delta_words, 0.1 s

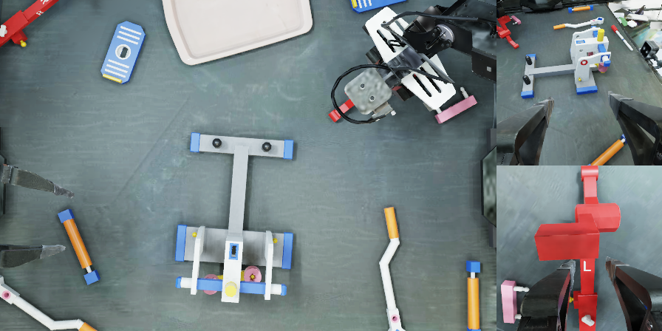R 221 834 163, -15 98 -11, -62 -1 79, 31. L -222 684 -45, 91 39 -16, -17 -1 -99, 58. Camera 871, 2 100 3, 100 -2 0

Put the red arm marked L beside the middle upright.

R right 1 down 3 near 3 tipaway 0 close 4 L right 0 open 1
